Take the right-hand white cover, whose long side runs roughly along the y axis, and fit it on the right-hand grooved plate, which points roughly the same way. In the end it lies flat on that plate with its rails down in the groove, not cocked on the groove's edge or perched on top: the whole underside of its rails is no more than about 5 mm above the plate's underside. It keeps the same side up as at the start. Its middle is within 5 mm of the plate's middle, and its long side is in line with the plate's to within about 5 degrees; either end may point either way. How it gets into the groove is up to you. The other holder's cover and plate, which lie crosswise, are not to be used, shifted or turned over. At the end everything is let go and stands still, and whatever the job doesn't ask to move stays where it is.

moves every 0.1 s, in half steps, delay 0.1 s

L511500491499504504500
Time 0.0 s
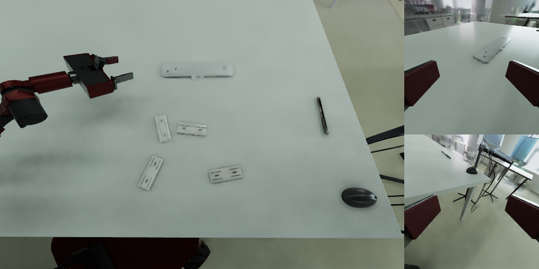C568 R556617190571537560570471434091e458599082 L430616364569538562566502425092e322610270

L519502484495508509500
L541502467491516516500
L558500452488522524500
L576498438484528528494
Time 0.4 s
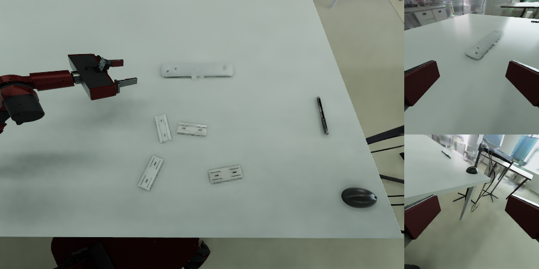C568 R556617190571537560570471434091e458599082 L438617356570550551557504418091e328612281

L586496429483532533494
L594494420483532533500
L598492415484530531500
L602492411485528527495
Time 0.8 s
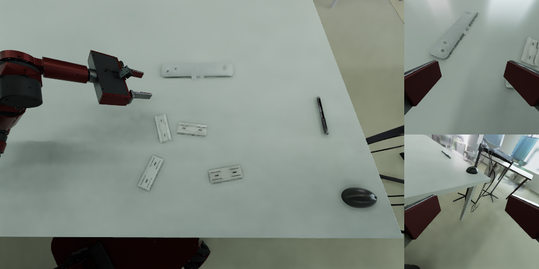C568 R556617190571537560570471434091e458599082 L454617341565570530538505407086e347613297

L602490411487524525495
L600490409489518519500
L600490406491514514500
L597494404496508507495
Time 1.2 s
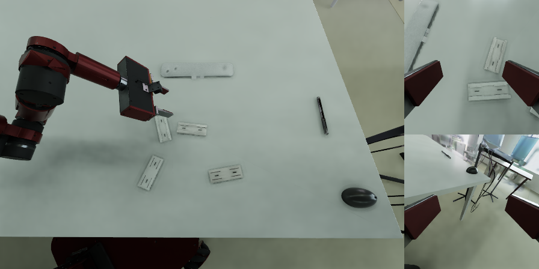C568 R556617190571537560570471434091e458599082 L475616322555582513521502402082e376608302

L598492405497504503495
L595494403
L597494401
L595500400
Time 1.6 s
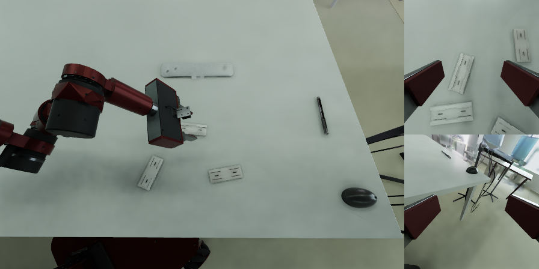C568 R556617190571537560570471434091e458599082 L495616301553584510518500402078e395602292

L592500400
L584506406500500500494
L580510411500500500494
L562528429498498499495
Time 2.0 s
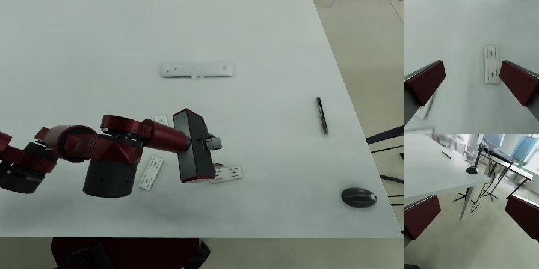C568 R556617190571537560570471434091e458599082 L514617281553584510518501402074e407595280

L545542447
L522550474
L506552492e488508480
L500540500e487508481
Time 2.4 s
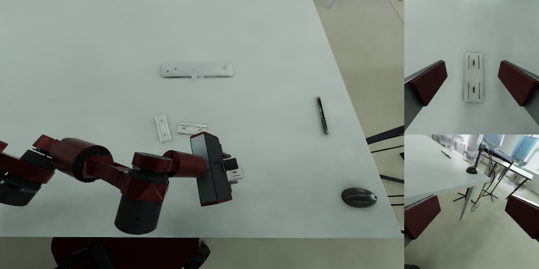C568 R556617190571537560570471434091e458599082 L522624272554584510518500402070e411592275

L498526499
L498512499
L500506500
hold
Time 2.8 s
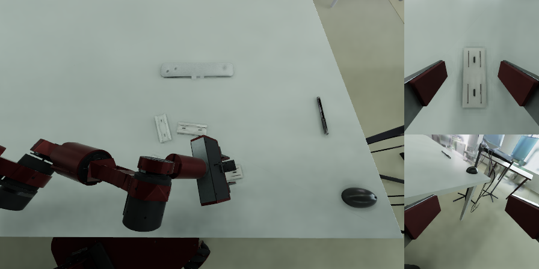C568 R556617190571537560570471434091e458599082 L522629272554584510518500402070e409593273

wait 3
L500506497
L501510496500502500500
L500508497
L500508497500500500495
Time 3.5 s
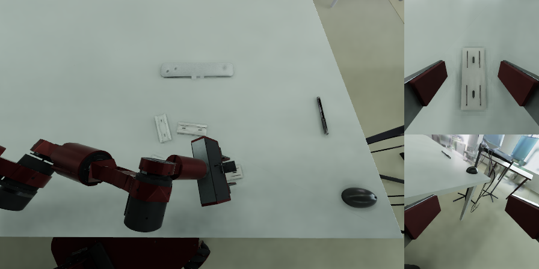C568 R556617190571537560570471434091e458599082 L523630271554584510518500402070e409593273

L501508498502500501495
L500508500
L501506498500500500495
L500506497500500500495e495502488
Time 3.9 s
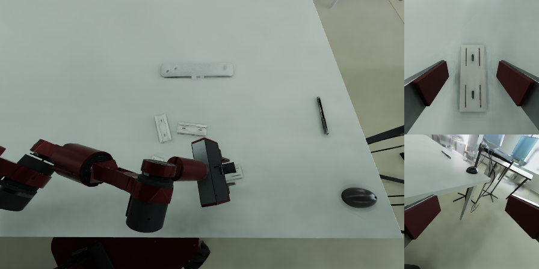C568 R556617190571537560570471434091e458599082 L522632271553584510517501402064e409593272

L500506500e495502488
L498506499
L500506500500500500495
L500506500498500499495
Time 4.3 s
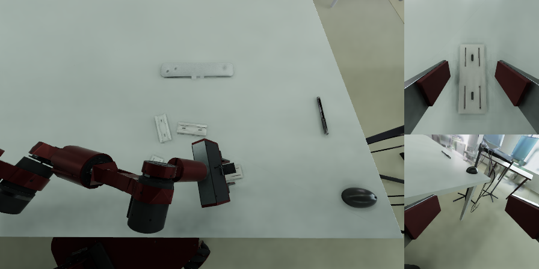C568 R556617190571537560570471434091e458599082 L523633271553584510517501402059e408593271

L500506500
L498506499
L500506500500500500495
L500508500500500500495
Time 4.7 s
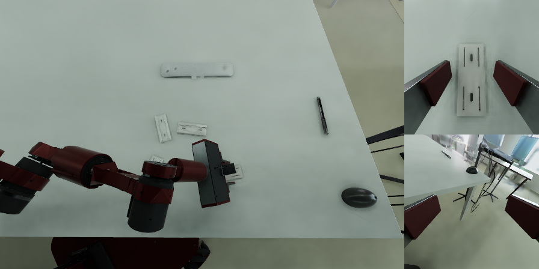C568 R556617190571537560570471434091e458599082 L523634271554584510517500401054e408594271

L499508502
L500504500
L500504500
L500506500
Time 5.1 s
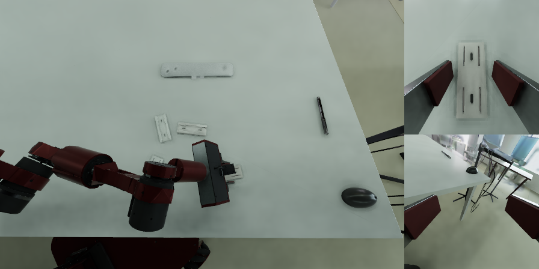C568 R556617190571537560570471434091e458599082 L523635271554584510517500401053e407594271

L500506500
hold
hold
hold
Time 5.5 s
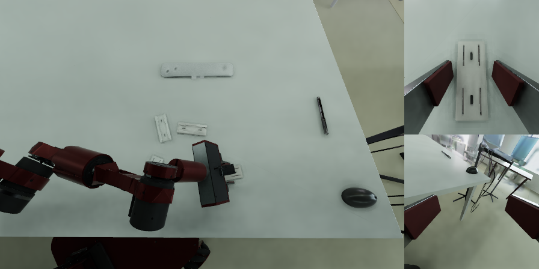C568 R556617190571537560570471434091e458599082 L523635271554584509517500401053e407594271

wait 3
L500502500500500500495
L500502500500500500495
L500500500500500500495
L500500500500500500495
L500500500500500500495
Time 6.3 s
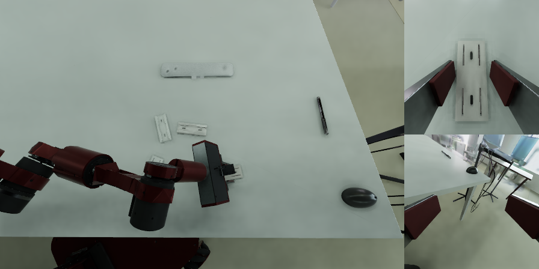C568 R556617190571537560570471434091e458599082 L523636271554584509517500401045e407594271

L500500500500500500495
L500500500500500500495
L500500500500500500495
L500500500500500500495
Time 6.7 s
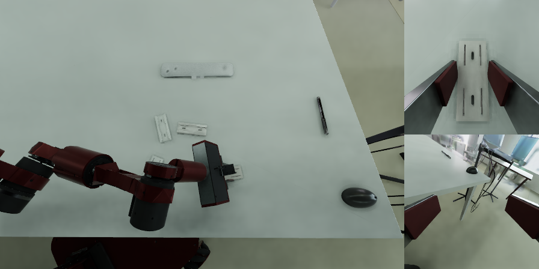C568 R556617190571537560570471434091e458599082 L523636271554584509517500401040e407594271

L500500500500500500495
L500500500500500500495
L500500500500500500508
hold
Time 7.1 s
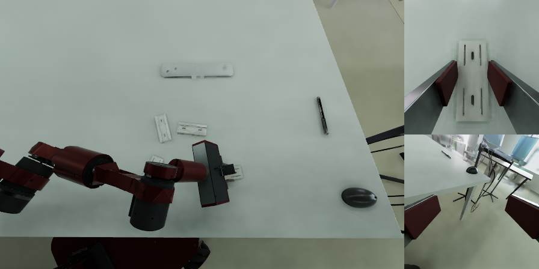C568 R556617190571537560570471434091e458599082 L523636271554584509517500401039e407594271

hold
hold
L497488503
L496476505
L480462520500510500500
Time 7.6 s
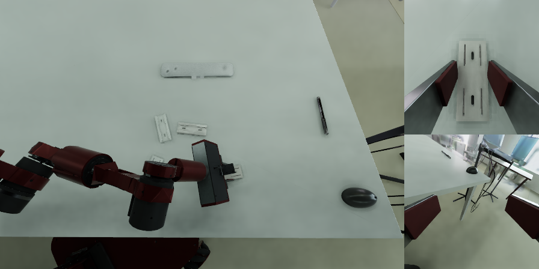C568 R556617190571537560570471434091e458599082 L522634271554584510517500402040e407595272

L465452538500518500500
L443458567500524500500
L428464586500530500500
L423482592502526501500
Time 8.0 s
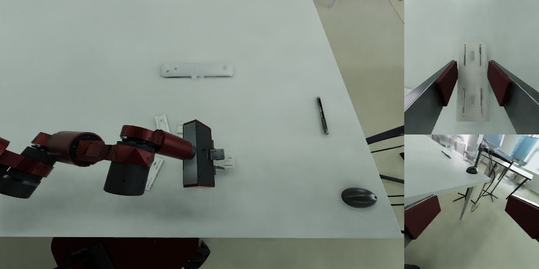C568 R556617190571537560570471434091e458599082 L511624283555584499499500400040e401599283

L428492588500520500500
L440506577500512500500
L450516568500506500500
L467526551
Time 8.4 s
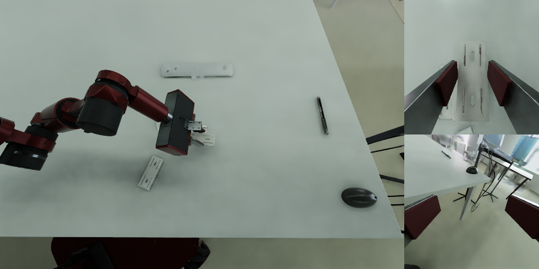C568 R556617190571537560570471434091e458599082 L498625300554584494488501401040e391603296

L482530537
L489526522
L494516513
L498508506
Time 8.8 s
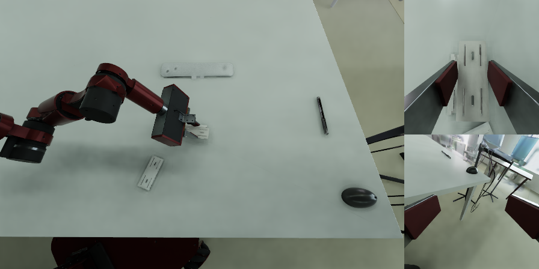C568 R556617190571537560570471434091e458599082 L496629306555584494488501401040e387604300

hold
hold
hold
L502500507
L502498513
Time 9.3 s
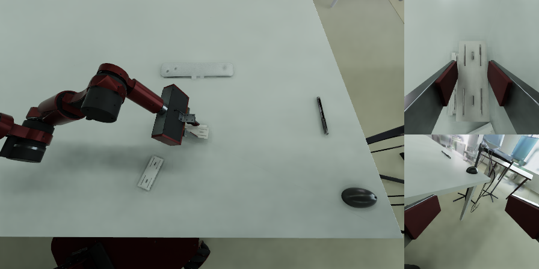C568 R556617190571537560570471434091e458599082 L495630306554584494488500401040e386604301

L502498510
L502502507
L501504508
L499506510
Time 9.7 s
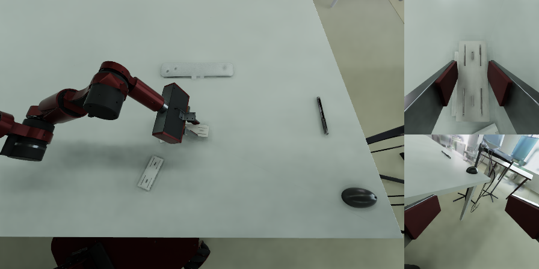C568 R556617190571537560570471434091e458599082 L496630308554584494488500401040e386604302

L499506510
L498504506
L497504503
L497506503
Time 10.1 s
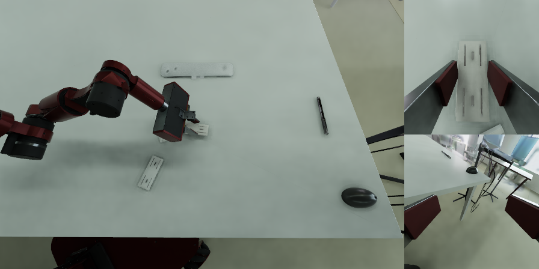C568 R556617190571537560570471434091e458599082 L495631309554584494488500401040e386604303

L496506502
L497506500
L497506500
L499504502
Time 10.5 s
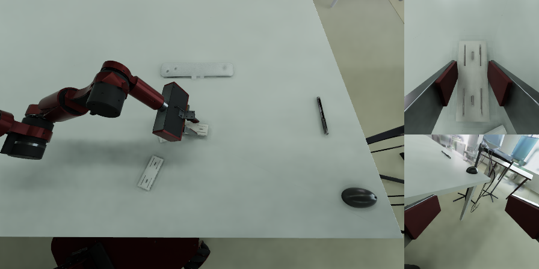C568 R556617190571537560570471434091e458599082 L495632310554584494488501401040e385604303

L499506502
L497506503
L497504503
L499504502
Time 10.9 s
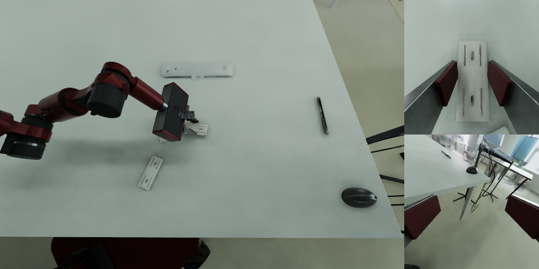C568 R556617190571537560570471434091e458599082 L495633310554584494488501401040e384605303

L499504502
L497506503
L499504502
L500504500
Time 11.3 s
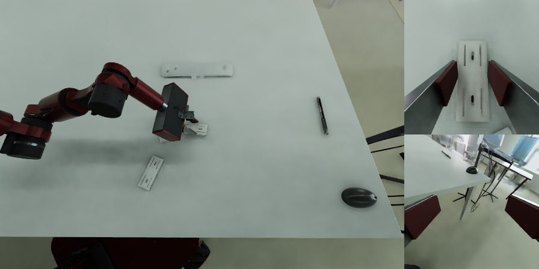C568 R556617190571537560570471434091e458599082 L494634311554584494488501401040e384605303

L499504502
L497504500
hold
hold
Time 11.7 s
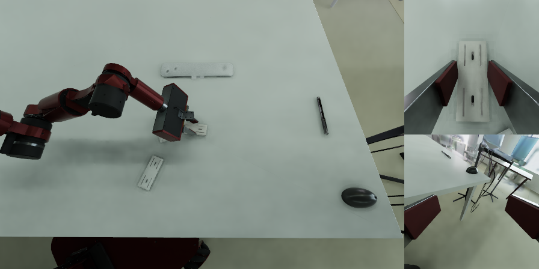C568 R556617190571537560570471434091e458599082 L494635311555584494488501401040e383605303

hold
hold
L500500500500500500514
L502498501500500500514
L500498500500500500509
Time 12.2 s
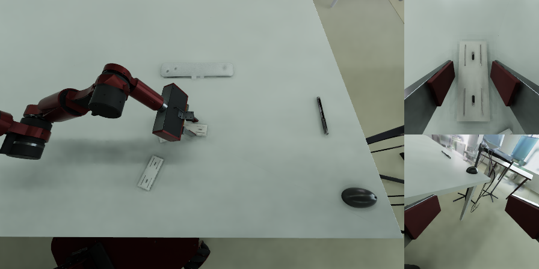C568 R556617190571537560570471434091e458599082 L494635311555584494488501401053e383605303

L500496500500500500505
L500490500500500500505
L500484500
L497468500
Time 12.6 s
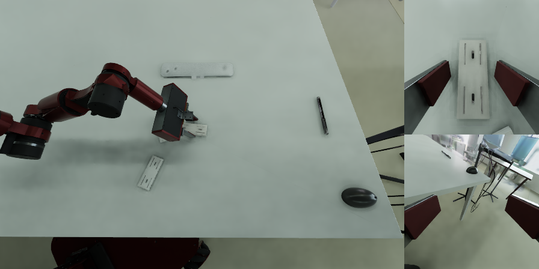C568 R556617190571537560570471434091e458599082 L494634311554584494488501401061e384605303

L496454502
L492450504500500500506
L487450502500500500505
L490464499
